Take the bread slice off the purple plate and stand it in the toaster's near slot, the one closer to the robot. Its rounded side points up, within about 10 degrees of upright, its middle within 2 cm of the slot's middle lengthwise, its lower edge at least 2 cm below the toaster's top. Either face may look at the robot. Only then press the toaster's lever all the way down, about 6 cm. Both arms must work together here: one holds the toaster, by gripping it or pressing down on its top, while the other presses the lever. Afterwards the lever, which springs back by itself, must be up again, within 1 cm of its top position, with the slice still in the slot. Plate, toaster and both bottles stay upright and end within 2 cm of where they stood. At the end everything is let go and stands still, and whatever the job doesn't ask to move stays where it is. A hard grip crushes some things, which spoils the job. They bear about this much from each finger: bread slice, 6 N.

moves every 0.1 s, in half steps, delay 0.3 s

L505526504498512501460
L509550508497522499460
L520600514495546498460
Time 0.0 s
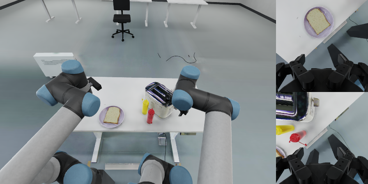C548 R559655351499600500574501433085 L437653353501600501573500432085

L528642521492564498490
L535680526490580499460
L539704528488590500460
L539718528488596500460
L541722527487598498460
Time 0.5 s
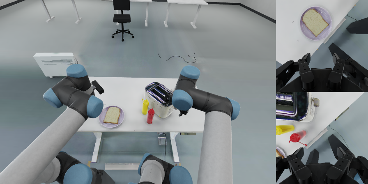C548 R559655351499600500574501433085 L439665356502600499558498419045

L537706525487592498462
L532688521490584499476
L527652515490568499490
L519620510493552499495
L512580505496534500500
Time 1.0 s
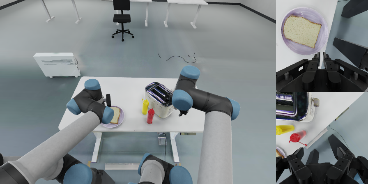C548 R559655351499600500574501433085 L446696362501600493513493401005

L506550499496520500500
L502528496497512499500
L500516496498506501499
L500510496
L497508495
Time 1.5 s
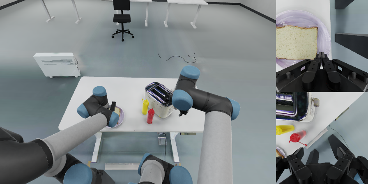C548 R559655351499600500574501433085 L448709363499600490492490401001

L498506497
L498504497
hold
hold
hold
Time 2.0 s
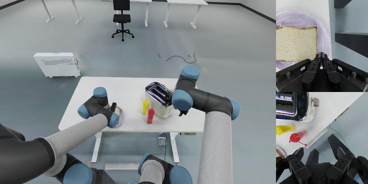C548 R559655351499600500574501433085 L448711363499599490490490401001

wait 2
L518506495
L538514490
L540532489
L536546491
L524554493
L514558497
L508544498
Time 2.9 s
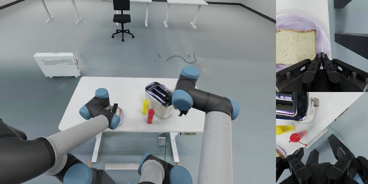C548 R559655351499600500574501433085 L452713362499599490490490401001

L503530498
L503518498
L502510499
L502506499
hold
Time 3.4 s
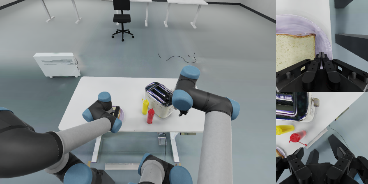C548 R559655351499600500574501433085 L453720361499599490490490401001

hold
hold
hold
hold
L501502513500500500540
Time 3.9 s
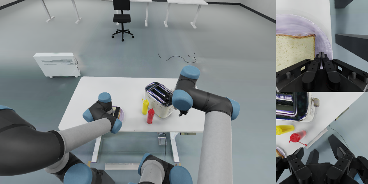C548 R559655351499600500574501433085 L454721361499599490490490401001

L502504529500500500540
L504508539500500500540
L503510546500500500540
L504506539500500500540
L502504529500500500532
L501502518500500500518
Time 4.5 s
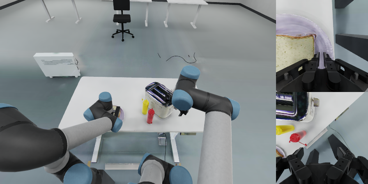C548 R559655351499600500574501433085 L454722364499599489490489401027

L500500512502500499517
L498480505500500500510
L498462501
L499434507493500499500
L502410515487500501500
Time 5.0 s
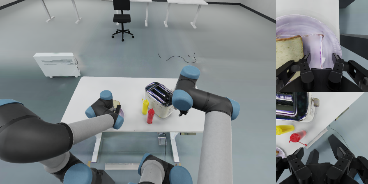C548 R559655351499600500574501433085 L454722367499599489490489401059

L503408537480500502500
L505412557476500502500
L509428596470500503500
L513442628465500504500
L515452660461500504500
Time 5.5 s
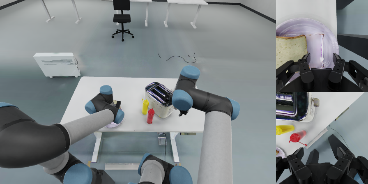C548 R559655351499600500574501433085 L455712370498599483490483402058

L516458679458500503500
L516466677460500502500
L515470668461500504500
L512490638467500503500
L509506612471500502500
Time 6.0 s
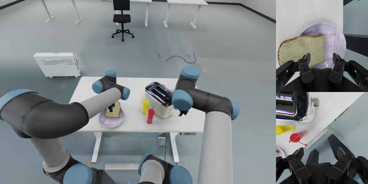C548 R559655351499600500574501433085 L457704392496594465491465407058

L505524578478500501500
L504536551485500502500
L502532529489500501500
L501522513494500501500
L500512504
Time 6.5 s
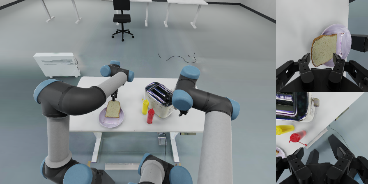C548 R559655351499600500574501433085 L459704411495587451491451413058

L500506500
hold
hold
hold
hold
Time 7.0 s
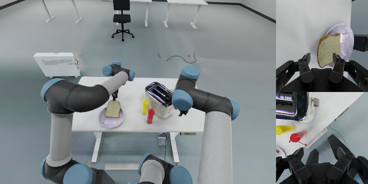C548 R559655351499600500574501433085 L459707413495586449491449415058

hold
L495516487500496500500
L491532473500494500500
L488550463500492500500
L488560454500492500500
L489556456500494500500
L492550458
L494516462
L496484465
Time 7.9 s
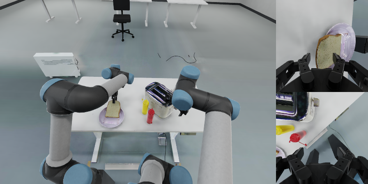C548 R559655351499600500574501433085 L457713408496585448494448415058

L498454464
L499432462
L498424453
L499420445
L497426435
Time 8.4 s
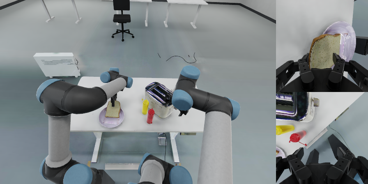C548 R559655351499600500574501433085 L456713402497585448495448415058

L497432426
L498446428
L498456432
L500470452
L500480468
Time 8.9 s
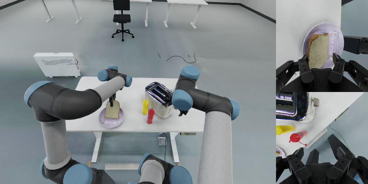C548 R559655351499600500574501433085 L456703394497585448495448415058

L501488481
L500492488
L501496493
L502498495
L501498497
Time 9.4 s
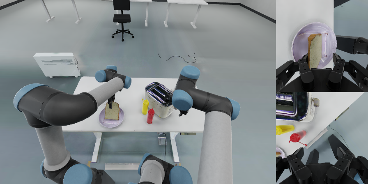C548 R559655351499600500574501433085 L456699388497585448495448415058

hold
hold
hold
hold
L500502504502498499460
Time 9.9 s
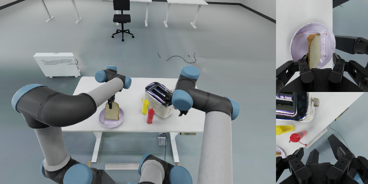C548 R559655351499600500574501433085 L456699387497585448495448415058

L501502506502498499460
L501502506500500500460
L500502504
L499502503500500500462
L499502503500500500477
L499502503500500500491
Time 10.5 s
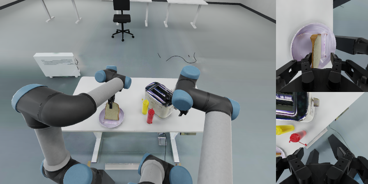C548 R559655351499600500574501433085 L456699388497586449495448414032

L498502501500500500491
L498484501
L498466501
L498438501
L498412501
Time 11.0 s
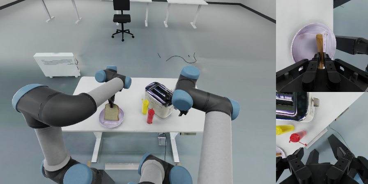C548 R559655351499600500574501433085 L456699388497586449495448414009

L498410501
L500416500
L499438498
L499458498
L499474498
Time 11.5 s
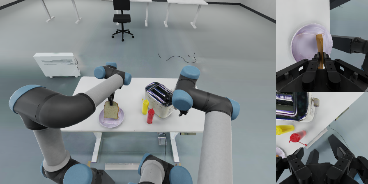C548 R559655351499600500574501433085 L456689388497585448495448415009

L499484498
L499490498
L499492498
L500496500
hold
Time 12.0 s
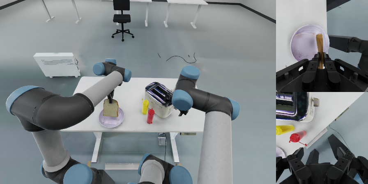C548 R559655351499600500574501433085 L456685388497586448495448415009

hold
hold
hold
R511508515509488500460 L503478501503506498500
R520516532516476500460 L505452502509514495500
R540528558530456499460 L519406505518528492500
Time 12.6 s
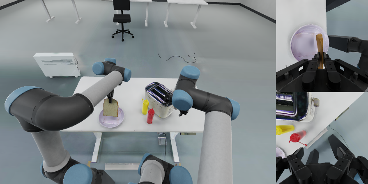C548 R559655351499600500574501433085 L456684388497586449495448414009

R554538580541440500460 L532366507525540488500
R566546596550426499460 L562338513532552484500
R571550605556420498460 L589320516538560481500
R574552610559416499460 L627328522539562480500
R575554612561414498460 L655340527540562482500
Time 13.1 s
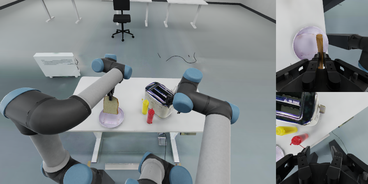C548 R564659358497599512586509449045 L458672389495590456483456412009

R572552606557418500471 L685370531537556484500
R571550600555422499485 L705396533532550484500
R558540582546436499495 L720422536529546486500
R549532566537448497500 L730442537527542487500
R532520544527466499500 L736462539524538489500
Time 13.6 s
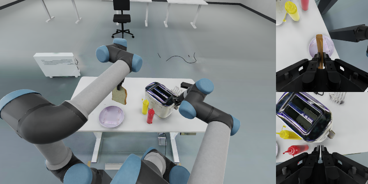C548 R574667375485592537598518495003 L480648393493597477452477415009

R520512528515478498500 L739476540522536490500
R511506515509488500500 L736492539520532491500
R507504508504494500499 L731504539517530490500
R505502504 L708516534514524492500
R504500502 L684522529512520493500
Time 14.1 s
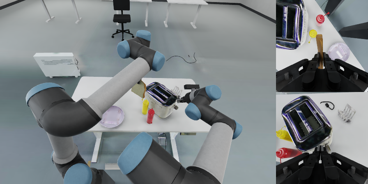C548 R580671382477585547597516519001 L514640399496600491435491425009

L646524523509516495500
L613524517507512496500
L576520512503508498500
L548516507
L527512503
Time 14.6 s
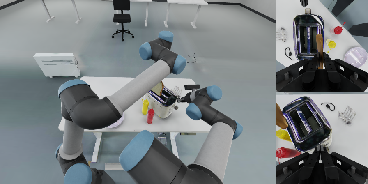C548 R580671383476585547597516520001 L541642404500600499426499432009

L517510502
L512508500
L507506501
L504504500
hold
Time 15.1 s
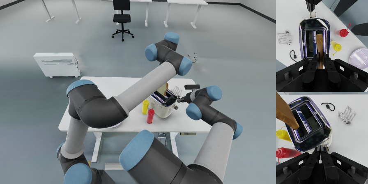C548 R580671383476585548597516520001 L547643405500600500425500434009

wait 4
L496512500
L495526503
L495540503
L495548503
L494556501
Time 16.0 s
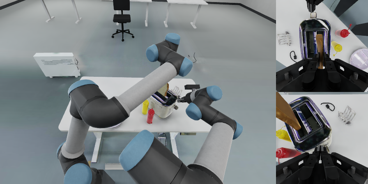C548 R581671383476585547597516520001 L547645405500600499425500434009

L494562501
L494576501
L494588501
L496598500
L496604500
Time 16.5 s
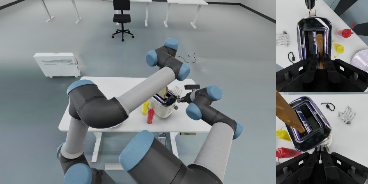C548 R580671383476585547597516520001 L547653405500600499425499434009

L495594498
L495582498
L495556498
L496534500
L496518500
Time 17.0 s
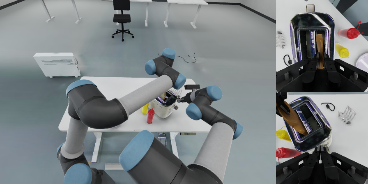C548 R580671383476585547597516520001 L547668405500600499425499434009

L496510500
L496506500
L496504500
L496502500
hold
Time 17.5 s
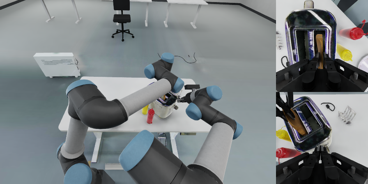C548 R580671383476585547597516520001 L547672405500600499425500434009

hold
L498496501
L500496500
L500496500
hold
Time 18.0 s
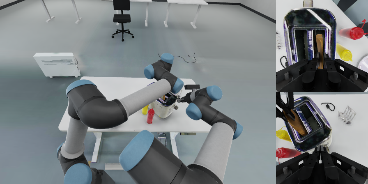C548 R580671383476585547597516520001 L546673405500600499425500434009

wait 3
L502498499500500500540
L503498501500500500540
L503498501500500500540
L503498501500500500540
L484502521500500500530
L468506541501500502514
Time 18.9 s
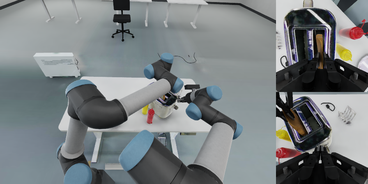C548 R580671383476585547597516520001 L546672405500600499425500434020

L446508567
L430512588
R499526503 L432516596
R500552504 L440522596
R500572504 L461528589
